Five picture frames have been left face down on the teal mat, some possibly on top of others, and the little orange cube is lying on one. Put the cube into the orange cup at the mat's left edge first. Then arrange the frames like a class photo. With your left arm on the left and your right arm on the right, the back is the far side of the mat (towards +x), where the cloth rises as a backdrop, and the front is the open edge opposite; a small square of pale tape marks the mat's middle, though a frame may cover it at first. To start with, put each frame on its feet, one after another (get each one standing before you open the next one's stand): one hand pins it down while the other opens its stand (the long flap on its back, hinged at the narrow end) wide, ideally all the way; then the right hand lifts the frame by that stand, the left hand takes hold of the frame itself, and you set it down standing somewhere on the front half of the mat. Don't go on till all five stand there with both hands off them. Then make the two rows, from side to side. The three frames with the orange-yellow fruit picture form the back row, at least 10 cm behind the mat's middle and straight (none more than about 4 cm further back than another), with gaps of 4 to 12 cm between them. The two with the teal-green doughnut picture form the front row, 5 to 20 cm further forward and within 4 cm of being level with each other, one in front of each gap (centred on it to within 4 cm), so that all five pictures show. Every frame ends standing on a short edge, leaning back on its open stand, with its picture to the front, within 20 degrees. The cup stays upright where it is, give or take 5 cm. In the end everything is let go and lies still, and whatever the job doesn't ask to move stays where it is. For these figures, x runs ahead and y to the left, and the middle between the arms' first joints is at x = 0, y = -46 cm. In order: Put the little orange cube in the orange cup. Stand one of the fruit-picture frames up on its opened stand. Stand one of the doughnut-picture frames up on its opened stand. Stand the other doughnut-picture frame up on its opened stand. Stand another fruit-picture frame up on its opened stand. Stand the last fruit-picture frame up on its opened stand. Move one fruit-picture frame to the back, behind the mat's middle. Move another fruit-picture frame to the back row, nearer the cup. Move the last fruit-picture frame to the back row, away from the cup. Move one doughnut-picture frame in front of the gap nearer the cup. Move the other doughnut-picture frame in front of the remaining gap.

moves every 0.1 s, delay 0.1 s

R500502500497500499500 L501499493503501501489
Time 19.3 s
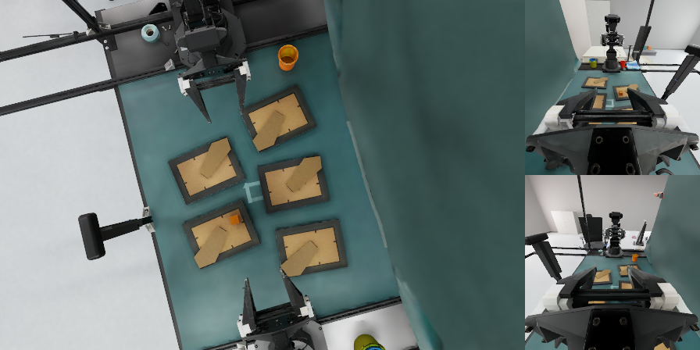C587 R500659209470504595595497530066 L480666290525514404403498474065

R500504501493500498500 L501497485507501502489
R501505500487501497500 L503494465515502505493
R502503499482501496500 L504490449520503507500
R504502494479502495500 L504496436527503508500
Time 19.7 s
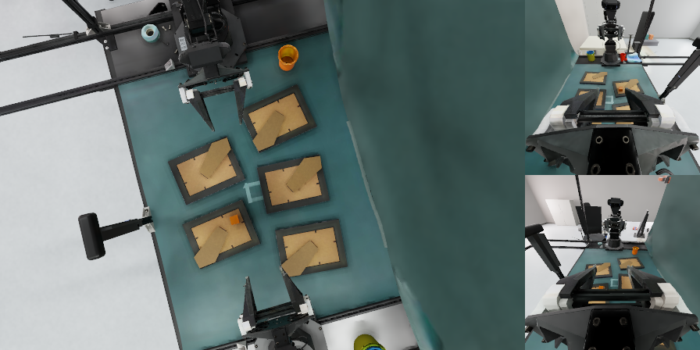C587 R501663208471517594595497530066 L481668283523528407403498475055

R505501490477502495500 L503501430530504509500
R506500484477501494500 L502511429531503508500
R506499479477501494500 L502518430532503508500
R507497474477501495500 L499527435532502507500
